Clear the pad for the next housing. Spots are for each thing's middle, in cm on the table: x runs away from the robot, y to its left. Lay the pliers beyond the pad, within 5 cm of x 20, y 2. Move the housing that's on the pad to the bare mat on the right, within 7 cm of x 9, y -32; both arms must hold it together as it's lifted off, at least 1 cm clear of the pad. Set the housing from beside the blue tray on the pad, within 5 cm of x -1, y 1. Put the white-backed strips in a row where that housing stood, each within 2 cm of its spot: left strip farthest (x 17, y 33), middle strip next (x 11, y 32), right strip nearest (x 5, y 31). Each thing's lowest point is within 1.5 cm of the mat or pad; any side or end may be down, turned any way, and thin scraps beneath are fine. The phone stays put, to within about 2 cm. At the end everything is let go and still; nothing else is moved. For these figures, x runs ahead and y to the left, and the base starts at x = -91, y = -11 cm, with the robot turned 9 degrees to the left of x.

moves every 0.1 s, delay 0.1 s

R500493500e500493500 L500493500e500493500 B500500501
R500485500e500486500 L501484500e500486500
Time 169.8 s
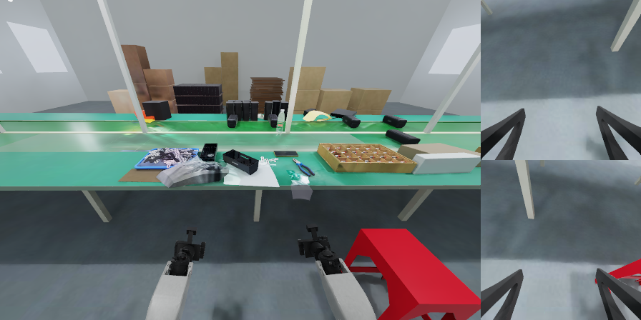C531 R587688364508560580599484502089e581658212 L441693363493564576599513498089e449658213 E500531

R500478500e500480500 L501478500e500480500
R500476500e500478500 L501476500e500478500
R500476500e500477499 L501476500e500477500
R500477500e500477500 L500476500e500477500
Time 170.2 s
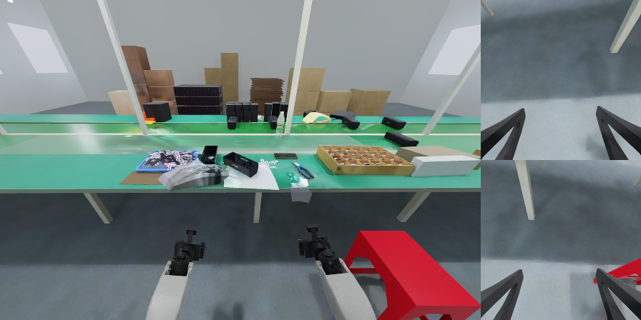C532 R587687364508560580599484502089e581658213 L441692364493564576599513498089e450658213 E500531

R500477499e500477499 L500476500e500477500
R500477499e500477499 L500477500e500477500
R500477500e500477500 L500477500e500477500
R501478499e500477500 L500476500e500477500
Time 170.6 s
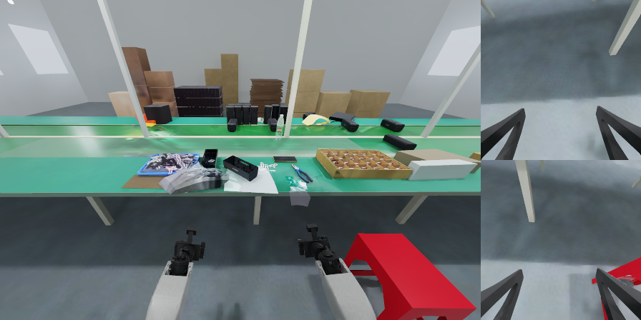C531 R586687363508560580599484502089e580658212 L440692363493564576599513498089e448658212 E500531

R501478499e500477500 L501476500e500477500
R500478499e500477500 L501477500e500477500
R500478499e500477500 L500477500e500477500
R500478499e500477500 L500477500e500477500
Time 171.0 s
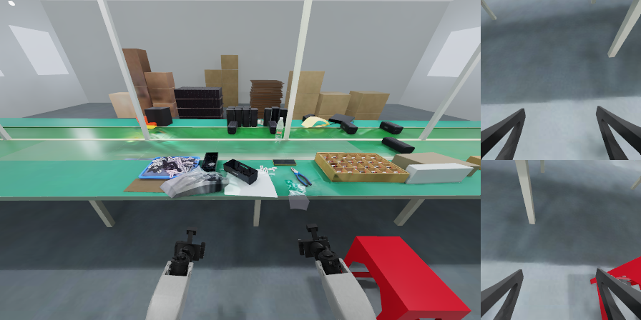C531 R587683367506560580599484504089e584654215 L441688363492564576599513500089e453655213 E500531

R500478499e500477500 L500477500e500477500
R500478499e500477500 L500477500e500477500
R501478499e500477500 L500476500e500477500
R501478500e500477500 L500477499e500477499
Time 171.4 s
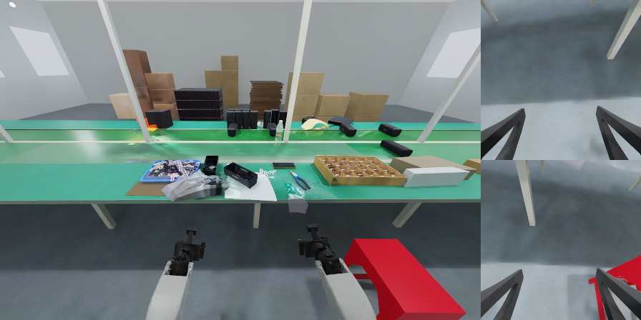C532 R588688360508560580599484502089e581660208 L442694360493564576599513498089e450660209 E500531

R500478500e500477500 L500477500e500477500
R500478499e500477500 L500477500e500477500
R500478499e500477500 L500477500e500477500
R500478499e500477500 L500477500e500477500
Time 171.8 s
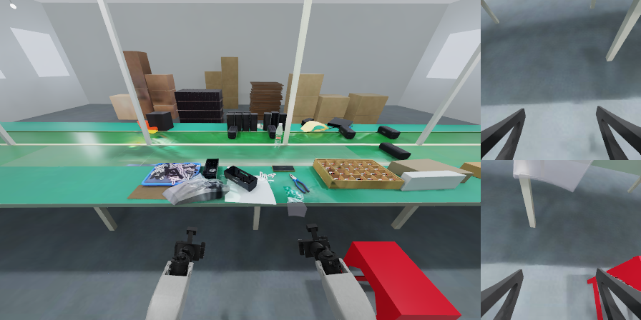C531 R583681367507560580599484503089e578652215 L437686365493564576599513499089e447653214 E500531

R501478499e500477500 L500477500e500477500
R501478500e500477500 L500477500e500477500
R500478500e500477500 L500477499e500477500
R500478499e500477500 L500477500e500477500
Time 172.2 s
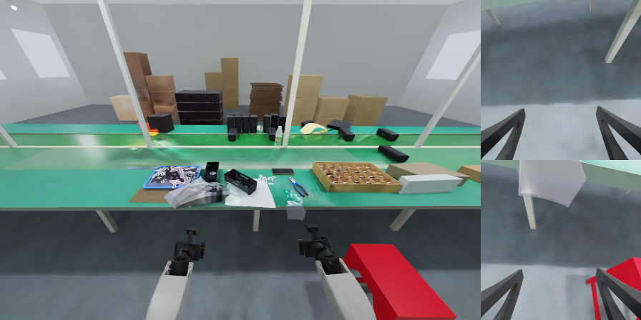C531 R587682364507560580599484503089e583654212 L441688361492564576599513499089e451654211 E500531

R501477499e500477500 L500477500e500477500
R500478499e500477500 L500477500e500477500
R500478500e500477500 L500477499e500477500
R500478500e500477500 L500477500e500477500
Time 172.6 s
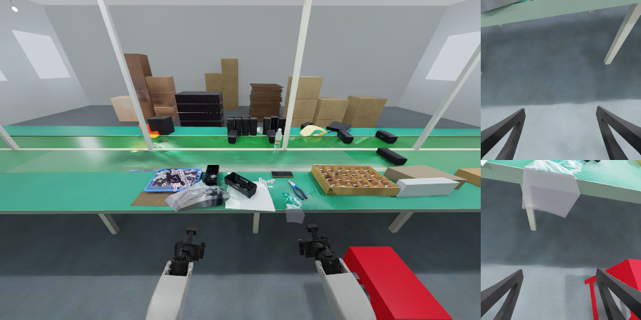C532 R588685363508560580599484502089e582656211 L443690362493564576599513498089e451656212 E500531

R501478499e500477500 L500477500e500477500
R501477499e500477500 L500477500e500477500
R500478499e500477500 L500477500e500477500
R500478500e500477500 L500477500e500477500
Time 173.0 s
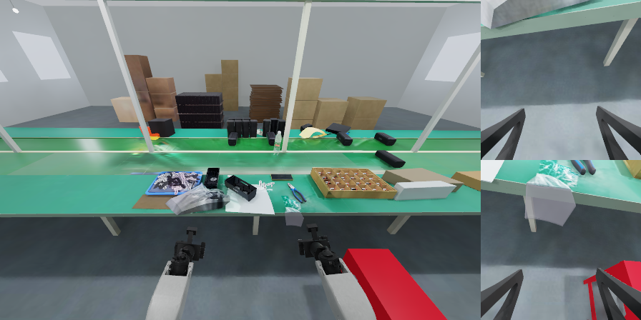C531 R587685364507560580599484503089e582656212 L441690362493564576599513499089e451656212 E500531

R500478500e500477500 L500477500e500477500
R500478499e500477500 L500477500e500477500
R500478500e500477500 L500477500e500477500
R501478499e500477500 L500478500e501477500
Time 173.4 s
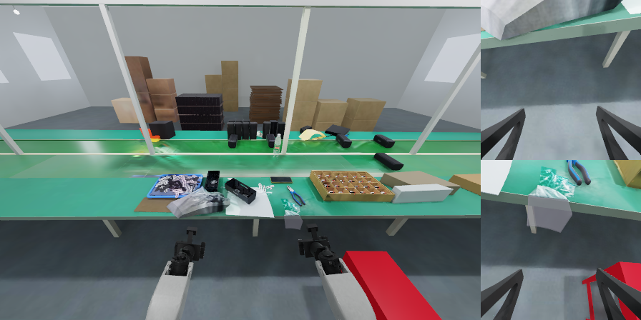C531 R585683366508560580599484502089e580655214 L439689365493564576599513498089e448655214 E500531

R501478499e500477500 L500477500e500477500
R500478499e500477500 L501477500e500477500
R500478500e500477500 L500477500e500477500
R500478500e500477500 L500477500e500477500
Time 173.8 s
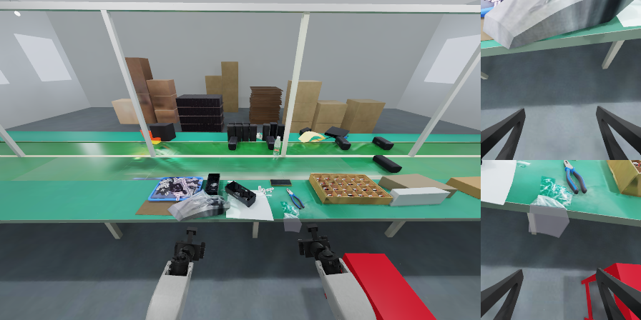C531 R587687365508560580599484502089e581658213 L441692365493564576599513498089e449658214 E500531

R500478499e500477500 L500477500e500477500
R501478499e500477500 L500477500e500477500
R501478499e500477500 L500477500e500477500
R501478500e500477500 L500477500e500477500
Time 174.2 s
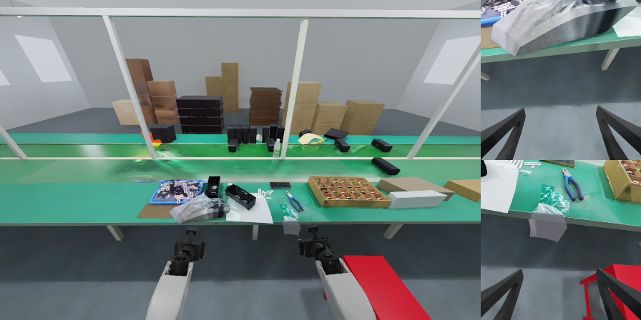C531 R588686363508560580599484502089e582657211 L442691362493564576599513498089e451657211 E500531

R500478500e500477500 L500477500e500477500
R500478499e500477500 L500477500e500477500
R500477500e500477500 L500477500e500477500
R501478499e500477500 L500477500e500477500
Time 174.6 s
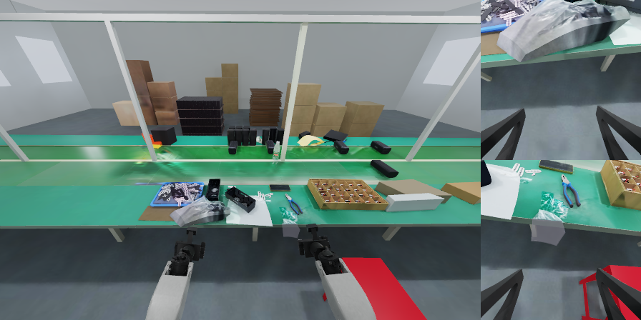C531 R589683367506560580599484504089e586654215 L443688363491564576599513500089e454654213 E500531

R501478499e500477500 L500477500e500477500
R500478499e500477500 L500477500e500477500
R500478500e500477500 L500477500e500477500
R500478500e500477500 L500477500e500477500
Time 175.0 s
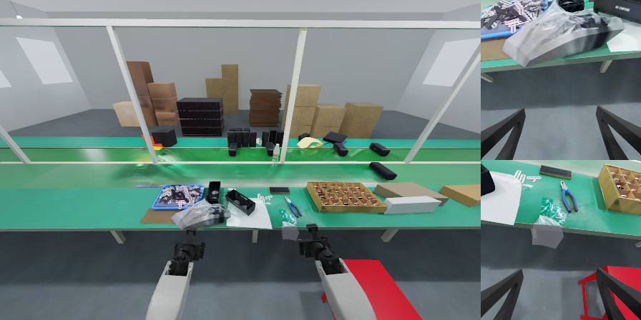C531 R586685364507560580599484503089e581657213 L440691363492564576599513499089e450657212 E500531

R500478499e500477499 L500477500e500477500
R501478499e500477500 L500477500e500477500
R501484499e500483500 L500483500e500483500
R500491500e500490500 L500490500e500490500
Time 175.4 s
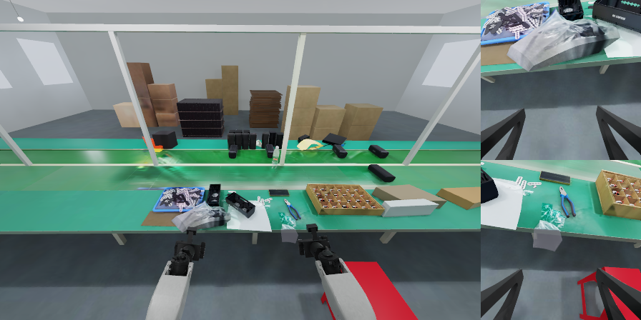C531 R587685364507560580599484503089e582657213 L441690363493564576599513499089e451657212 E500531

R500497500e500496500 L500496500e500496500
Re500497500 Le500497500
Re500498500 Le500498500
Re500498500 Le500498500
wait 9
E500631
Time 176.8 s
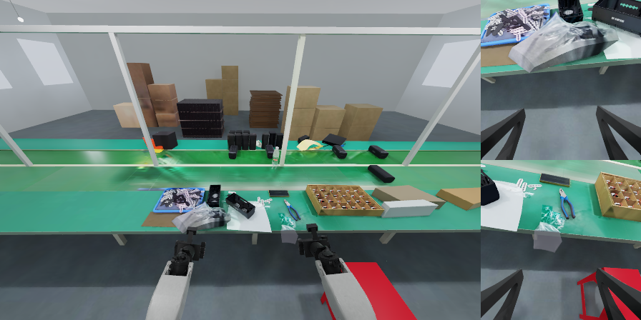C531 R586686363508560580599484502089e580658211 L440692362493564576599513498089e449658212 E500538

E500631
E500592
E500523
hold
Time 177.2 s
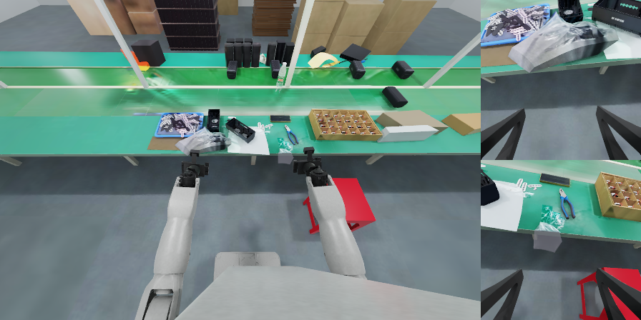C558 R587680361508560580599484502089e581652209 L441686361493564576599513498089e449652210 E500558

hold
Le499498500
L499498499e497498499
L498498498500501500500e493498498
L495497497500502501500e488497497
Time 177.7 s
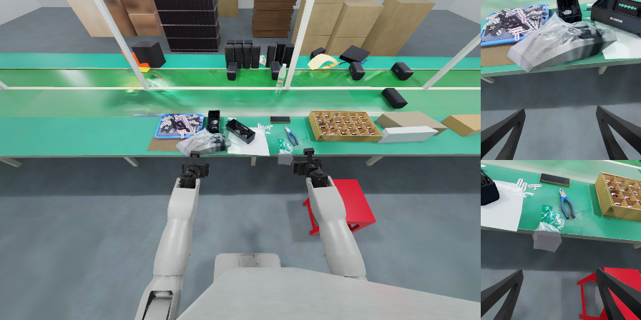C558 R587680361508560580599484502089e581652209 L442686361494564577599512497089e448652209 E500558

L495497495499503501500e484496495
L495498493499504501500e481496493
L496497492499504501500e478495492
L494497490499504501500e475494492
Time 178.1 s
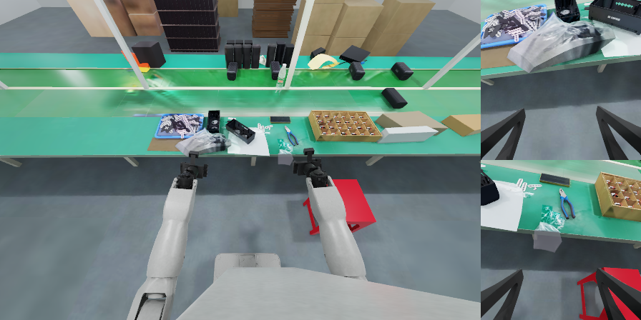C558 R587680361508560580599484502089e581652209 L440685359497565576599513493089e441651208 E500558

L494497489498505501500e472492491
L493498488498506502500e470491491
L494498487498506502500e468490491
L495498486497506501500e467488491
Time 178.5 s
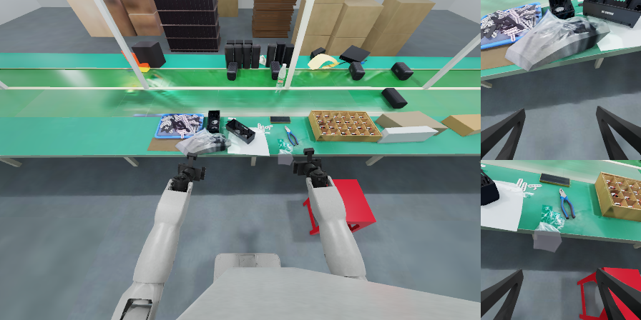C558 R587680361508560580599484502089e581652209 L439684355502567575598514485089e431648205 E500558

L496499484497507501500e466487491
L495499483497508501500e465485491
L496499482496508501500e464483491
L497500481496507501500e464482492
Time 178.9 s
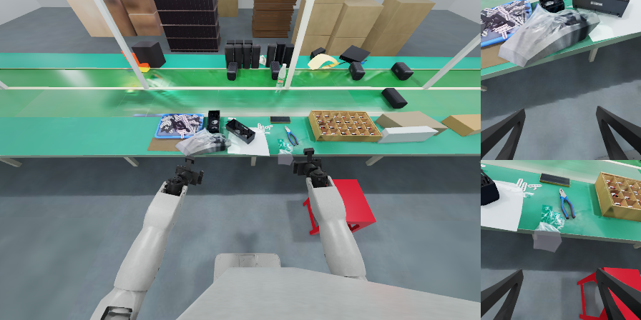C558 R587680361508560580599484502089e581652209 L438684348509570571596513475089e418644202 E500558

L498499480496507502500e464480492
L497500478495508502500e465479492
L497501477494508501500e465478493
L498501476494508501500e466477494
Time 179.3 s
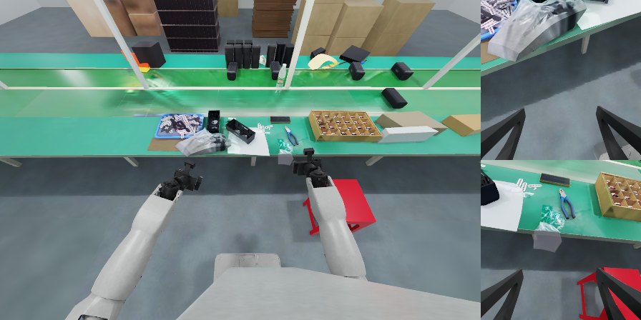C558 R587680361508560580599484502089e581652209 L439685341515575565593512465089e406637199 E500558

L499502476494508501500e467476495
L499502475494507501500e469475495
L498502475494507501500e470475496
L498501475494507501500e472475497
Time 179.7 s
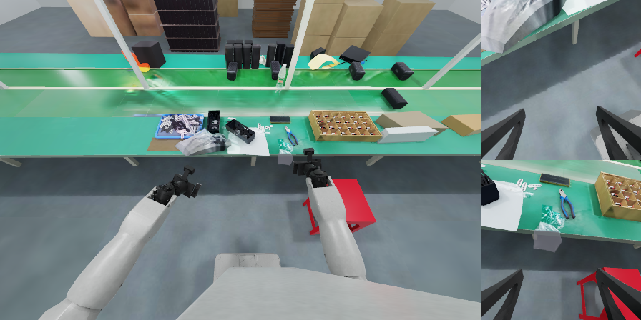C558 R587680361508560580599484502089e581652209 L439686331521579557589509455089e394628198 E500558

L498502475493506501500e474476498
L498502476493506501500e477476499
L499501477494506500500e479477499
L498501478495505500500e481478499
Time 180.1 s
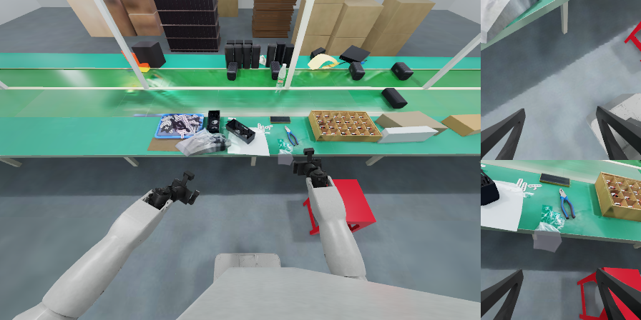C558 R587680361508560580599484502089e581652209 L439687322525584548585505447089e385620197 E500558

L498501480495504501500e483480499
L499501482495504501500e486482500
L500499485496503500500e488485501
L499499488497502500500e490487500
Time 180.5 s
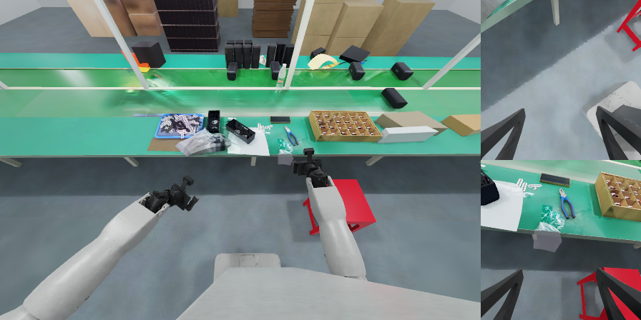C558 R587680361508560580599484502089e581652209 L439688316527587541582501443089e380614197 E500558

L499500490498502500500e493490500
L500500494e496494500
L500499497e498496500
L501498499
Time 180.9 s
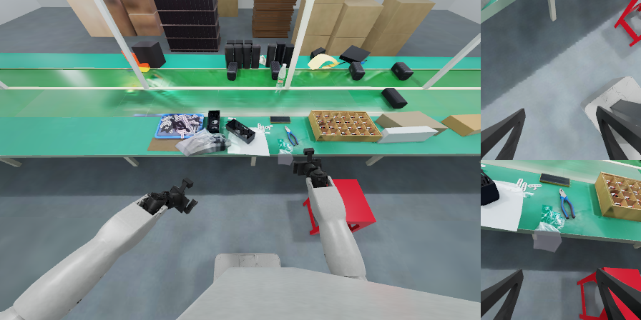C558 R587680361508560580599484502089e581652209 L438688313527588539581501442089e378612197 E500558

L501498499
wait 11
R499498499e501498499
R497499498e505498499
R496499497499499501500e510497498
R493499495498497501500e516496497
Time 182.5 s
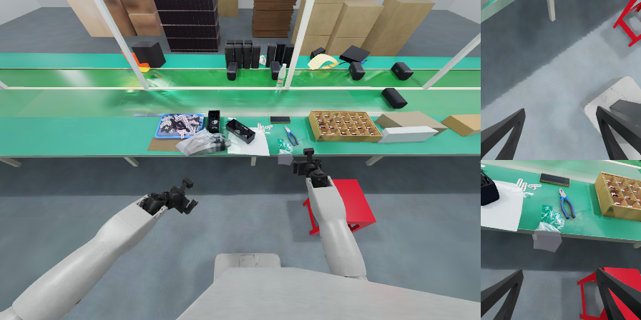C558 R586681361507560580599485502089e582652209 L439688313528588539581500441089e377612197 E500558

R493501492498497501500e520495496
R492503489497497501500e525494494
R490507485495497502500e528493493
R489508482494496502500e531491493
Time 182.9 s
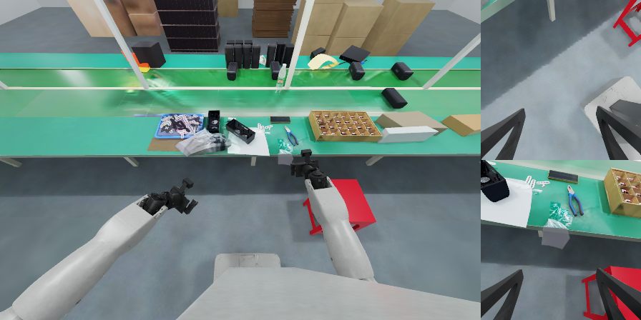C558 R581682357501564577599489507089e591650207 L439688313528588539581500441089e377612197 E500558

R489509479494496501500e533490492
R490512475493495501500e535488492
R490515472492495501500e535487492
R492516469491495500500e535486493
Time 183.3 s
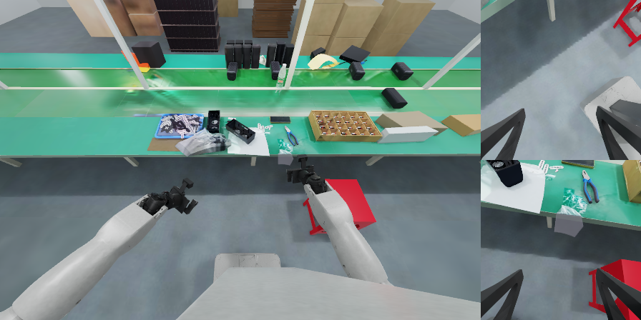C558 R575686350495569572599493514089e602647205 L439688313528588539581500441089e377612197 E500558

R493517467490495500500e534485493
R494517465489496500500e533484494
R497517465490496500500e531484494
R498516466490496500500e528484495
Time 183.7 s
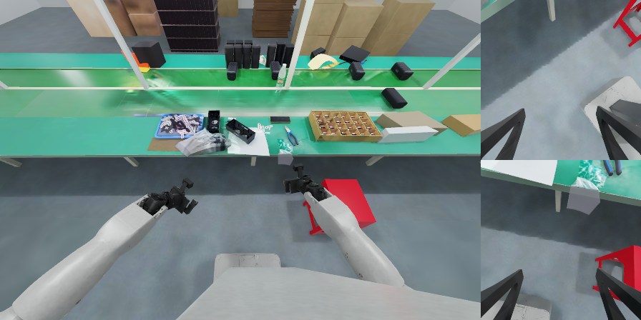C558 R571695335489579560598498521089e615642202 L439688313528588539581500441089e377612197 E500558

R500515467491497499500e525485495
R500513470492497499500e522486496
R500509475493497499500e518488497
R502507481494498499500e513490498
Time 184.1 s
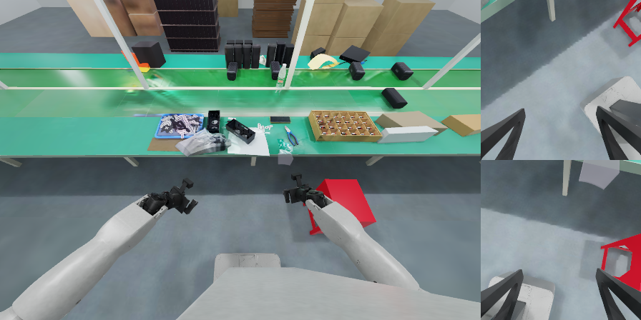C558 R570701323487586549597500525089e623637201 L439688313528588539581500441089e377612197 E500558

R501502489497499499500e508494499
R501500495e503496499
R499499497
R499499498
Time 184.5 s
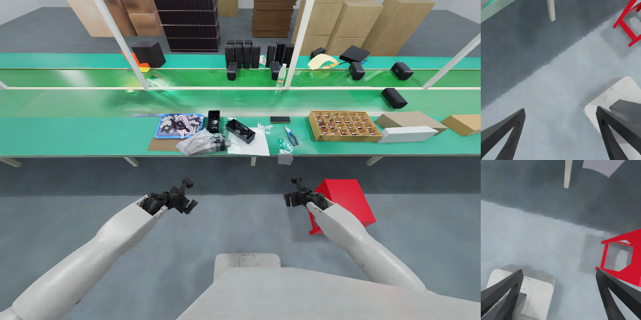C558 R570702321487587547597500526089e626636200 L439688313528588539581500441089e377612197 E500558

R499499498
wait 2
B505499500
B510499500
B515498500
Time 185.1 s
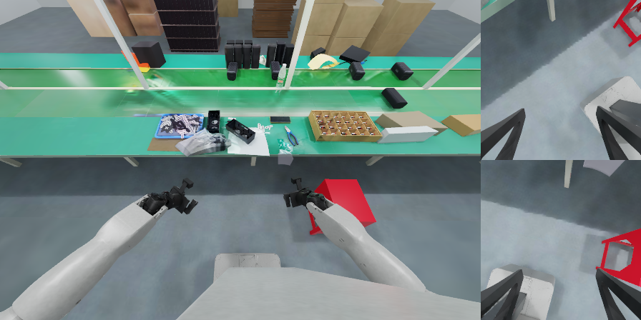C558 R570702321487587547597500526089e626636201 L439688313528588539581500441089e377612198 E500558

B519497499
B520496499
B520496500
B520496500
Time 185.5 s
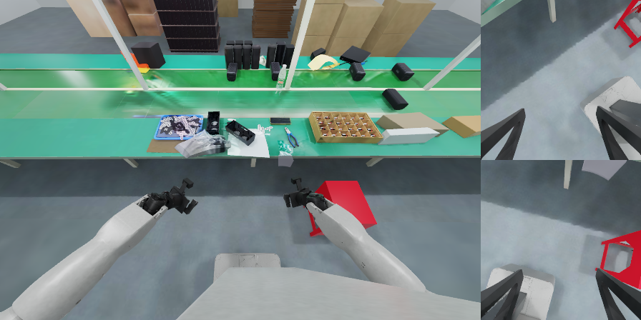C558 R572702319487587547597500526089e628636199 L441688312528588539581500441089e379612196 E500558

B520496499
B520496499
B521496500
B521496500
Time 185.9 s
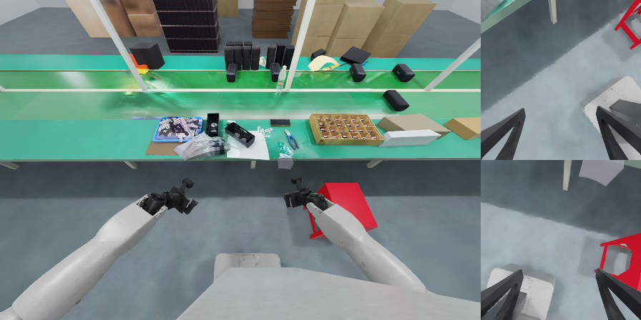C557 R568701322487587547596500526089e624635202 L437687314528588539581500442089e376611198 E500558

B521496499
B521496500
B520495499
B520495499
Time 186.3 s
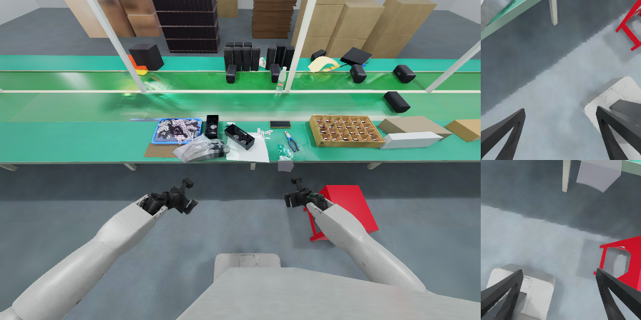C558 R571702318487587547597500526089e627636198 L439689310528588539581500441089e378612194 E500558

B520495499
B520496499
B520496499
B520496500
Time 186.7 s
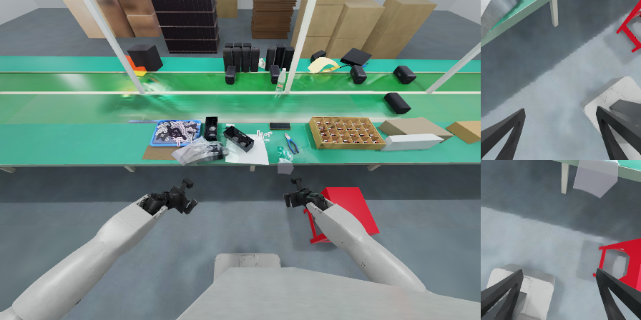C557 R567699321487587547596500526089e623632201 L435685313528588539581500442089e374608197 E500558

B521496500
B521496499
B521496499
B521496499
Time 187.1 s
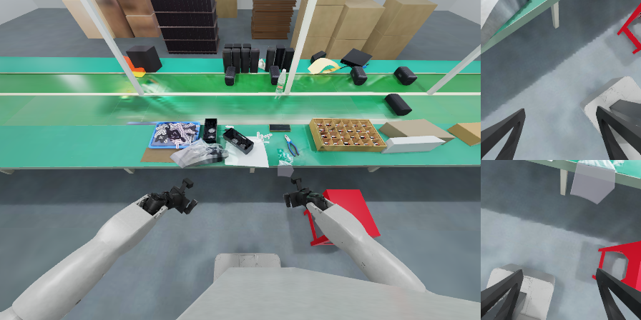C557 R571701322487587547597500526089e626635202 L439687315528588539581500441089e378611199 E500558

B520496499
B520496500
B520495499
B520495499
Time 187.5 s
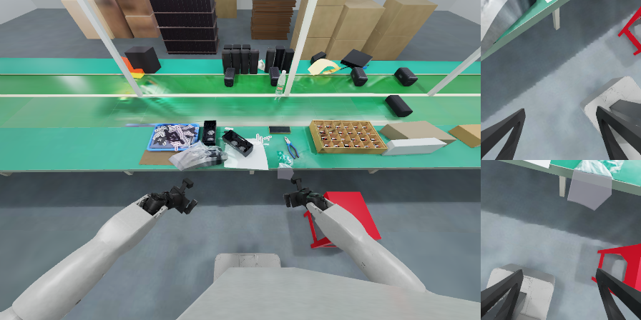C558 R569702321487587547597500526089e625636200 L438688314528588539581500441089e376611198 E500558

B520495499
B521496499
B521496499
B521496499
